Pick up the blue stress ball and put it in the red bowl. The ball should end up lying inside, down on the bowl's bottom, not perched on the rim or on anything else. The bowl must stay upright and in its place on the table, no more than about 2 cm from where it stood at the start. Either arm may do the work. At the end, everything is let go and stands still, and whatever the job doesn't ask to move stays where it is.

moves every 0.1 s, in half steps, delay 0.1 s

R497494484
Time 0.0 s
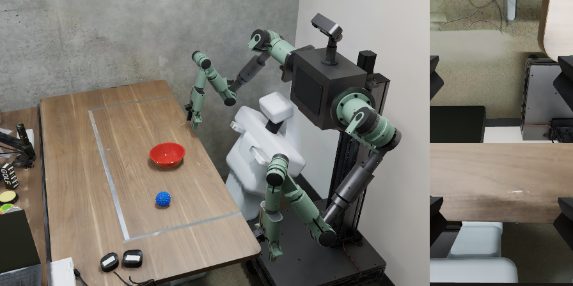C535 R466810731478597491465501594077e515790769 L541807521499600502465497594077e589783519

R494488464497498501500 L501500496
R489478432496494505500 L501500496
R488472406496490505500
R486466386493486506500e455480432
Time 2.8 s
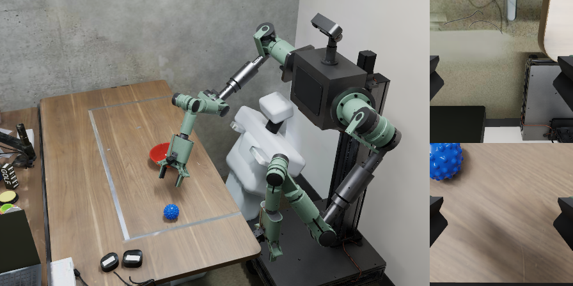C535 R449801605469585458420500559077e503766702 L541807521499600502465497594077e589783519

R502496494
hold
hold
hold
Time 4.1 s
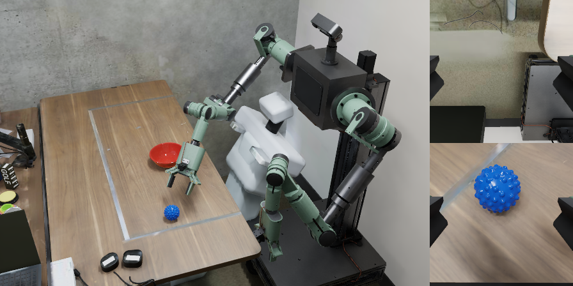C535 R459799588466575443414500551077e511771701 L541807521499600502465497594077e589783519

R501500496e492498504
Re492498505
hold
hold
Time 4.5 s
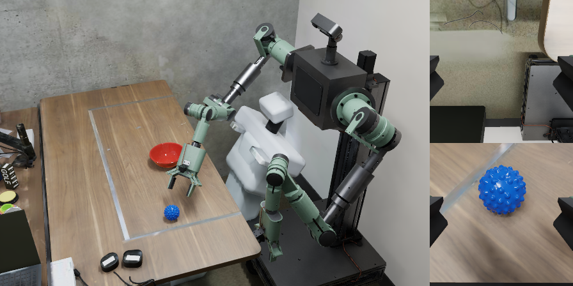C535 R460799587467575443414500551077e510771700 L541807521499600502465497594077e589783519

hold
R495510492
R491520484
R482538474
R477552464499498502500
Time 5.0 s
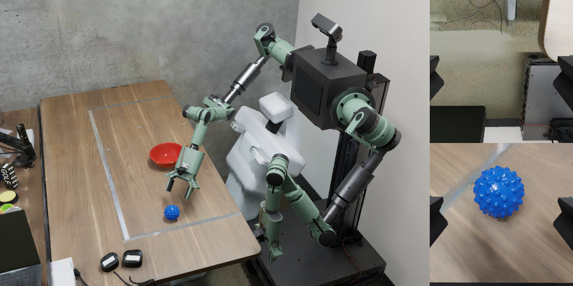C535 R458802585466575443414500551077e510770700 L541807521499600502465497594077e589783519

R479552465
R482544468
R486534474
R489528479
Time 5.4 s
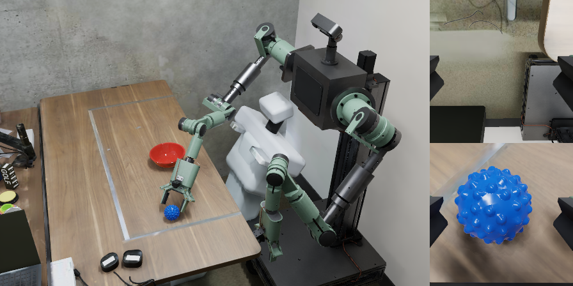C535 R453813578466574443414500551077e511767697 L541807521499600502465497594077e589783519

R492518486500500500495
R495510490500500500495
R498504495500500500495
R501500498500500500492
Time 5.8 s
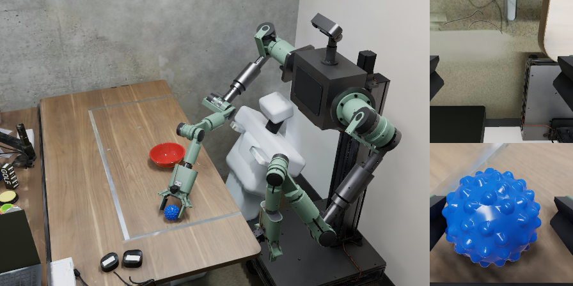C535 R451816575466574443414500551073e511765694 L541807521499600502465497594077e589783519

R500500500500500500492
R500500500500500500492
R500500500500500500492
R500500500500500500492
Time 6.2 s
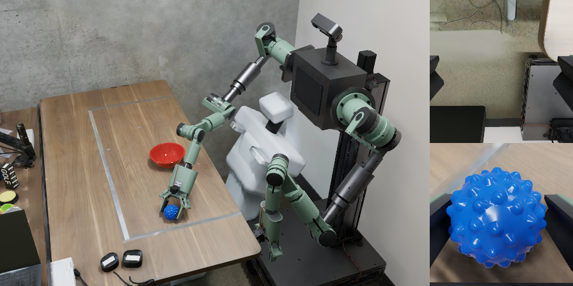C535 R451816575466575443414500551063e511765694 L541807521499600502465497594077e589783519

R500500500500500500492
R500500500500500500492
R500500500500500500492
R500500500500500500492
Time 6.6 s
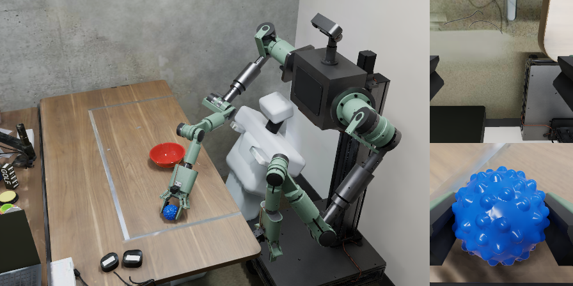C535 R452816575466574442414500551052e511765694 L541807521499600502465497594077e589783519

R500500500500500500492
R500500500500500500495
R500500500500500500495
R500486506500500500506
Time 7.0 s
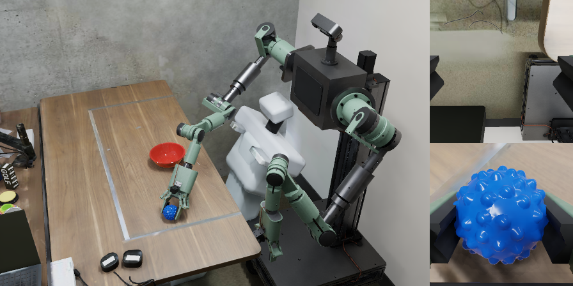C535 R452816575466574442414500551049e510765694 L541807521499600502465497594077e589783519

R500472513
R496450539501502498500
R492434563503504497500
R489436590507508494500
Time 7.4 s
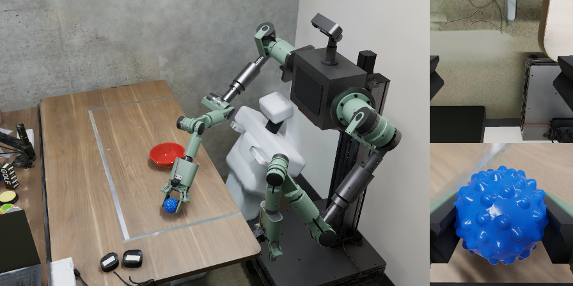C535 R452808581466575444414500551049e509766697 L541807521499600502465497594077e589783519

R488446608510512491500
R486458620513516488500
R487466623515518488500
R487474623516520487500
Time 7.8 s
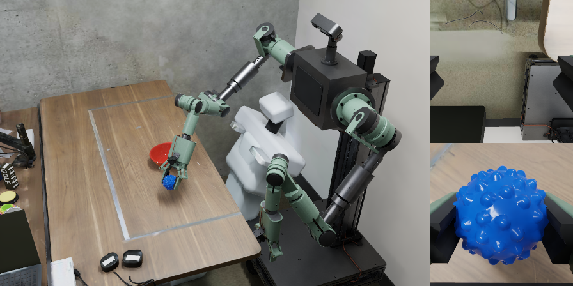C535 R450798603467582453419501559049e503768704 L541807521499600502465497594077e589783519

R486482625516520485500
R486486625516520487500
R486492627516520487500
R486500627516518487500
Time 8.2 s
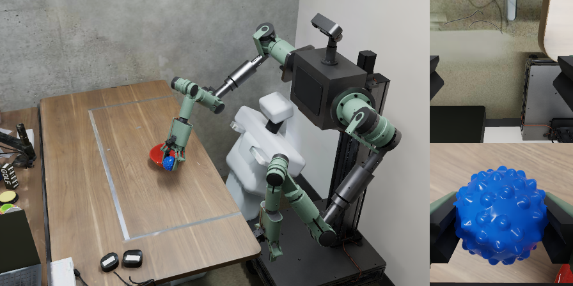C535 R448794630470590468429502571049e497767711 L541807521499600502465497594077e589783519

R487502627514518486500e485506535
R489510624513516488500e490512539
R489516617510514489500
R488518596507508494500
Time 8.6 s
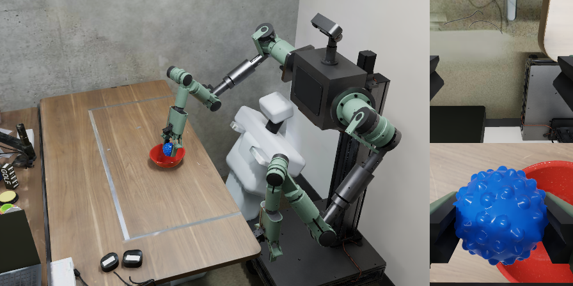C535 R445795656476595481439501579049e494768719 L541807521499600502465497594077e589783519

R491520578503504497500
R496518552
R496514535
R498508516
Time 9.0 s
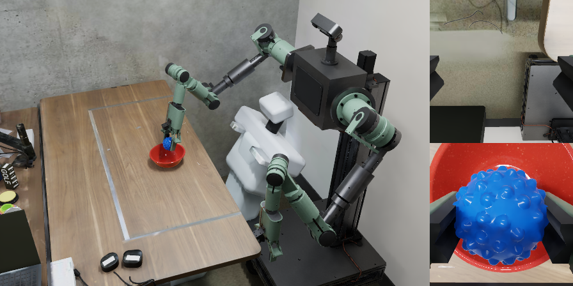C535 R444799670478596484441500581049e493772728 L541807521499600502465497594077e589783519

R501502504
hold
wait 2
R494508498
R491518495
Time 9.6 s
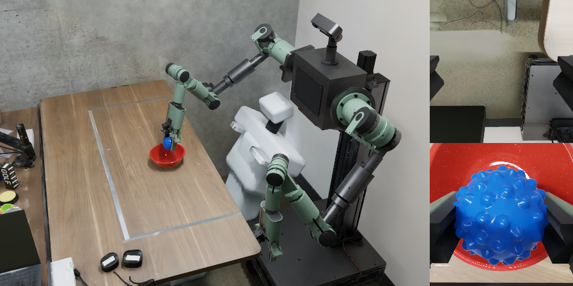C535 R443800671478596484441500581049e493773730 L541807521499600502465497594077e589783519

R490536492
R488550491502502501500
R491550495
R497544497
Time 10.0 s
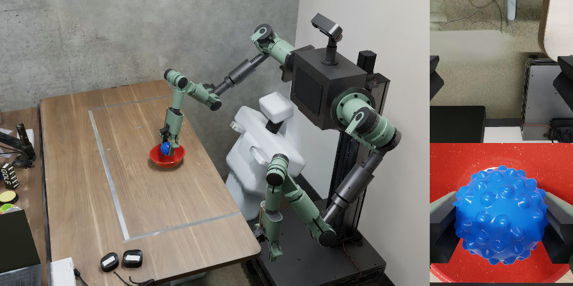C535 R441807670477596484442500581049e495775731 L541807521499600502465497594077e589783519

R498534499
R500528500
R500520500
R500512500
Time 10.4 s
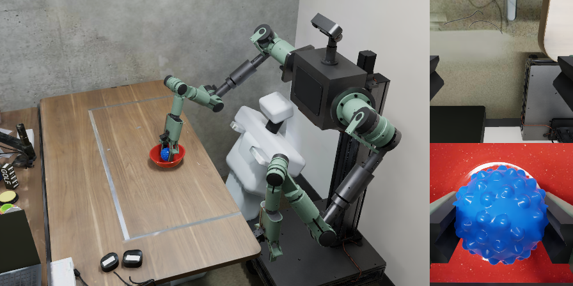C535 R440814670477596484442500582049e497778732 L541807521499600502465497594077e589783519

R500506500
hold
hold
hold
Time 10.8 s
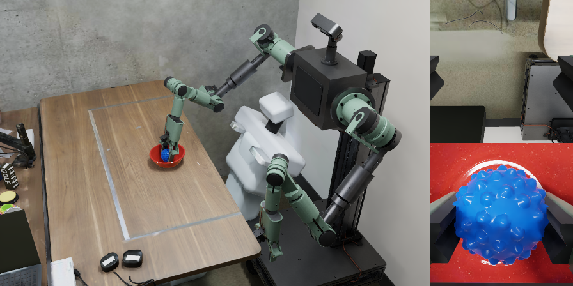C535 R440815670477596484442500582049e498778733 L541807521499600502465497594077e589783519

R500498500501500498521
R500496500501498498521
R500494500500498500517
R502494501500500500506
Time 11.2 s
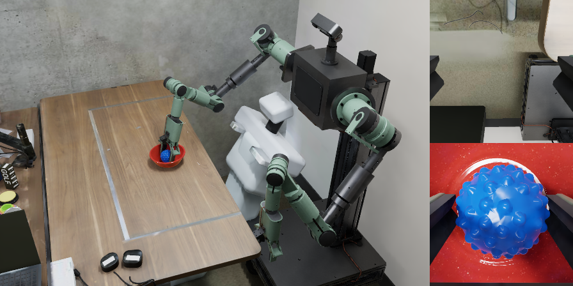C535 R441815670478596485442499581066e498778732 L541807521499600502465497594077e589783519

R504488501
R504482501
R504464501
R505450504
